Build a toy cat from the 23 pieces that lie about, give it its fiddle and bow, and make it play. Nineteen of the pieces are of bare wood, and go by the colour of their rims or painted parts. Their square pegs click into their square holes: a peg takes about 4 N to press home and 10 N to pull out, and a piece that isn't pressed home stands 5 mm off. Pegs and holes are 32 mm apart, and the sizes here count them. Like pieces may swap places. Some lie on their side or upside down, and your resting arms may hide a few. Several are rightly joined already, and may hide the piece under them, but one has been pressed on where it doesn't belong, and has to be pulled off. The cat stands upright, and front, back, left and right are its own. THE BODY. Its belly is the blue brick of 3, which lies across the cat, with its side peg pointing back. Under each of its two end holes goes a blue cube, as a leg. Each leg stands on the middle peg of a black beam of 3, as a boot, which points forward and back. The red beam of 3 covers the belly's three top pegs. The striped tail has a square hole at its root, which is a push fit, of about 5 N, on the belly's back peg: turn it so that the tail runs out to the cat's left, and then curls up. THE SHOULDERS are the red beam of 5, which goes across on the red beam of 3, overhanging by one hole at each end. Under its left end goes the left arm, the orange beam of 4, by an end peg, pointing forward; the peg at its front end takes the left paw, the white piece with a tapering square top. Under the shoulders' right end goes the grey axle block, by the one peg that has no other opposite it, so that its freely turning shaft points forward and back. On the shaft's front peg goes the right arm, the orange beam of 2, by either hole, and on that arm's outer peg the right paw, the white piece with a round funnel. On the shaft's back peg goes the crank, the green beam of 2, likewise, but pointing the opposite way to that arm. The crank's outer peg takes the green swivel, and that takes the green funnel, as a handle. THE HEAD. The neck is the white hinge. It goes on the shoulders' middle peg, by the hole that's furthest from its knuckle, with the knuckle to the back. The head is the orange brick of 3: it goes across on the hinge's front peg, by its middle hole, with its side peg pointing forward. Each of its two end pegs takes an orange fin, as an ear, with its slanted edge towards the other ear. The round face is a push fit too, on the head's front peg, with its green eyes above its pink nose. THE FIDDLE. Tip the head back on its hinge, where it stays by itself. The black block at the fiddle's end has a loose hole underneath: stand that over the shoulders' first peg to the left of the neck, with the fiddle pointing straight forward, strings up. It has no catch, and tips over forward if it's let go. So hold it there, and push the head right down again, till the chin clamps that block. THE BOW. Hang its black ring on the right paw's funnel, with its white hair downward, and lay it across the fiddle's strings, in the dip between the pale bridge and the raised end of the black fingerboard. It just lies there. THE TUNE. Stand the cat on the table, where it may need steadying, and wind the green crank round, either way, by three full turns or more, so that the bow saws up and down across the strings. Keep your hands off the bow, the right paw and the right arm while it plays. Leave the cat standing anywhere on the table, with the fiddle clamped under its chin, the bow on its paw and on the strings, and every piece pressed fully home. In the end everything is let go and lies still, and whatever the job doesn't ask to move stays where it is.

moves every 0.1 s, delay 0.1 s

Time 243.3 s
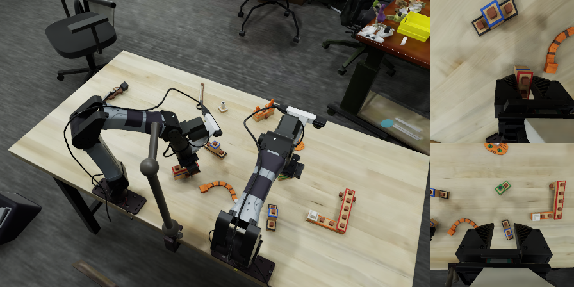C551 R549717400528589536588491454050 L481758429519598510542501409031

L509494499500502495490
L508494498500502495490
L508494497500503496490
L507493497500503496490
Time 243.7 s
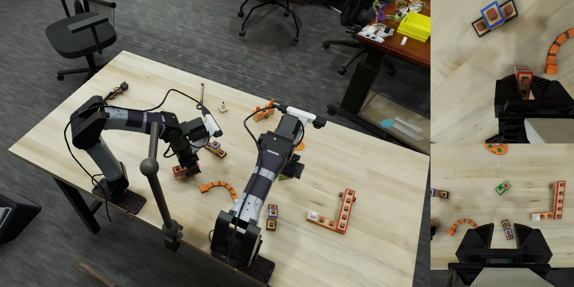C551 R549717400528589536588491454050 L481758429520597511542501409031

L507493498500502496490
L507493498500502496490
L507493498500502496490
L507493498500502496490
L507493498499502496490
L507493498499502496490
L506493497499502496490
L506493497499502496490
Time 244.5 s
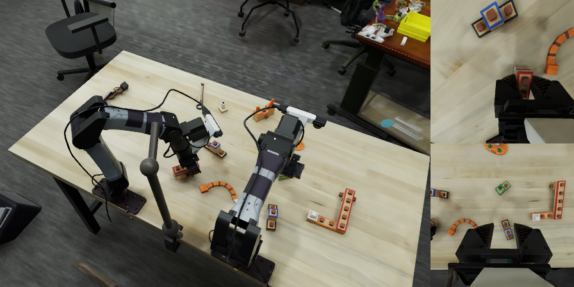C551 R549717400528589536588491454050 L482758430520597511542502409031

L506493497499502496490
L506493497499501497490
L506493497499501497490
L506493498499501497490
L505493497499501497490
L505493497499501497490
L505493497499501497490
L506493497499501497490
L506493497499501497490
L505494498499501497490
L505493498499501497490
L505495498499501497490
L504496499
L504500500
L504503500499500497490
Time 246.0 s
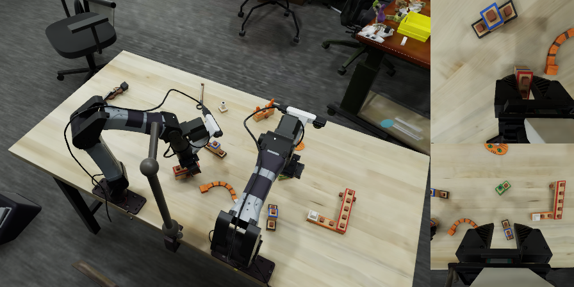C551 R549717400528589536588491454050 L482758430521597511541502409031

L503506498
L503507498
L503506498
L504505498
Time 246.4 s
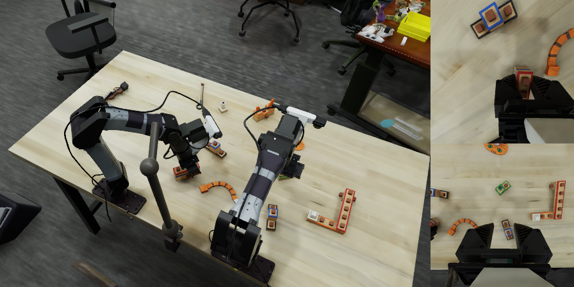C551 R549717400528589536588491454050 L482759430522597511541502409031

L503504498
L502503498
L502502498
L502502497
